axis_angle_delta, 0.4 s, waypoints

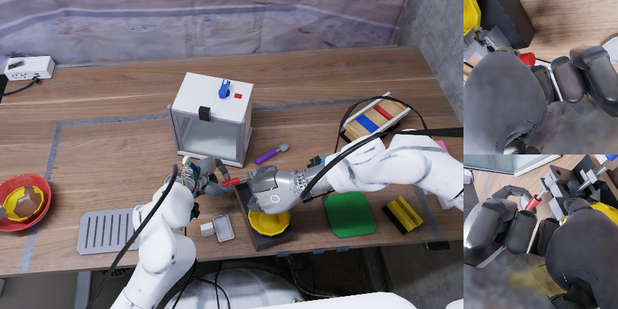R 408 -81 112, 62 14 -77, 22 -98 0, 12, tips -28 -146 245, -27 -167 246, -8 -135 152, 11 -139 143, 32 -146 135. L 447 -5 101, -1 -61 -79, 92 30 -25, 13, tips -19 155 237, -19 177 238, 0 141 147, 18 145 139, 35 150 128. Camera 36 32 885, 53 -5 -84, -10 -100 0

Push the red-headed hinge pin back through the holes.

right rotation: 0.95 0.17 -0.27 0.1; gripper: 0.0; thumb: 0.0 0.0 0.0; index: 0.0 0.0 0.0; little: 0.0 0.0 0.0
left position: 0.3 -1.4 -0.1; rotation: 0.13 0.61 -0.78 0.3; gripper: 0.0; thumb: 0.0 0.0 0.0; index: 0.0 0.0 0.0; ring: 0.0 0.0 0.0
